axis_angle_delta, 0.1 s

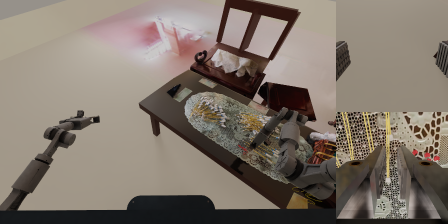R 479 -485 39, 0 -1 -100, -69 73 0, 11. L 600 452 177, 72 3 -69, 1 -100 -2, 81. Base. Camera 64 2 912, 61 1 -79, 0 -100 -1

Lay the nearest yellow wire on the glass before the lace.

right position: 0.7 0.4 -0.4; rotation: 0.43 -0.62 -0.66 1.0; gripper: 1.4
left position: 0.0 0.0 0.0; rotation: 0.67 0.13 -0.73 0.1
base: 0.0 0.0 0.0
